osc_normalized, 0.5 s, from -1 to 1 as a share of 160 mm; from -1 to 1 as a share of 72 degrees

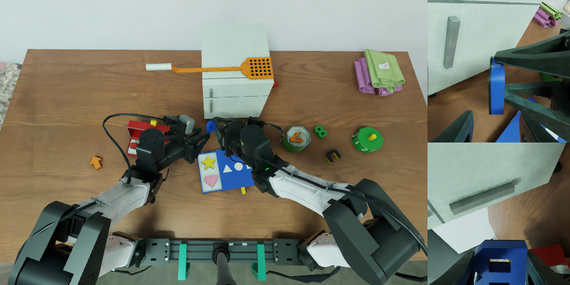R 363 12 139, 73 56 -39, -45 -3 -89, 35. L 331 60 143, 61 -72 -32, -63 -69 35, 35. Camera 67 33 794, 34 -1 -94, 0 -100 1

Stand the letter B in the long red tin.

[0.000, 0.000, 0.000, 0.000, 0.000, 0.000, 0.35, -0.004, 0.000, 0.004, -0.001, -0.001, -0.003, 0.21]
